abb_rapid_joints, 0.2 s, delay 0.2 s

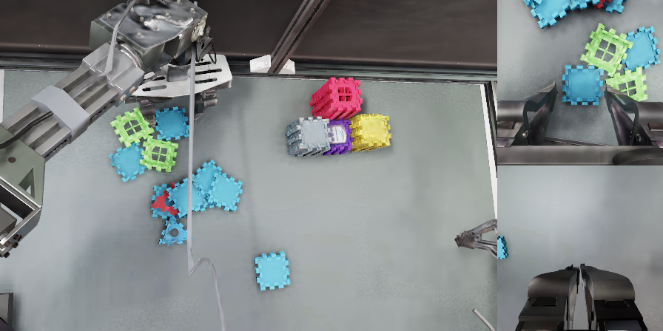R joints -44 -28 58 21 40 32, 133 -256 105, 8 43 -90, 2 -90 -43, 0. L joints 51 37 -11 -7 73 -52, 347 160 31, -23 2 -97, -20 98 7, 54. Camera 144 192 713, 16 -20 -96, -5 -98 20
T_ROB_R: MoveAbsJ [-43.8,-28.1,58.1,21.1,39.7,32.2], vmax, fine, tool0;
T_ROB_R: g_MoveTo 0.0;
T_ROB_L: MoveAbsJ [51.2,36.5,-10.8,-6.8,73.1,-52.0], vmax, fine, tool0;
T_ROB_L: g_MoveTo 54.3;

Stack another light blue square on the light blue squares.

T_ROB_L: MoveAbsJ [51.4,37.4,-10.1,-7.4,72.5,-51.6], vmax, fine, tool0;
T_ROB_L: g_MoveTo 55.2;
